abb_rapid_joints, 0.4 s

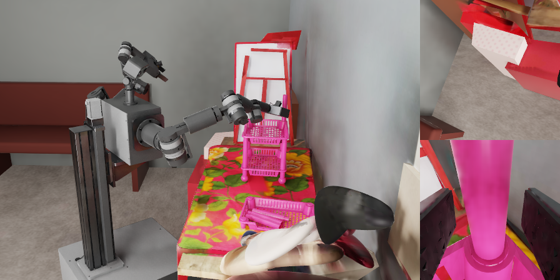R joints 19 72 126 59 15 -9 -56, 820 -266 302, 91 20 -37, 21 -98 0, 40. L joints -24 68 -56 -101 -64 137 -24, 484 407 438, 78 3 -63, -30 -86 -42, 86. Torso joints 410. Base. Head -47 33. Camera -759 -1814 947, 54 77 -34, 81 -58 0
T_ROB_R: MoveAbsJ [19.0,72.1,125.7,58.5,14.6,-8.8,-56.2], vmax, fine, tool0;
T_ROB_R: g_MoveTo 39.6;
T_ROB_L: MoveAbsJ [-24.2,68.4,-55.7,-101.1,-64.2,136.7,-24.2], vmax, fine, tool0;
T_ROB_L: g_MoveTo 86.0;
Set_torso [409.8];
Set_base [0.0,0.0,0.0];
Set_head [-46.9,33.2];

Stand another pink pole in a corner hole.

T_ROB_R: MoveAbsJ [20.6,70.5,125.7,62.6,13.6,-10.4,-55.6], vmax, fine, tool0;
T_ROB_R: g_MoveTo 39.1;
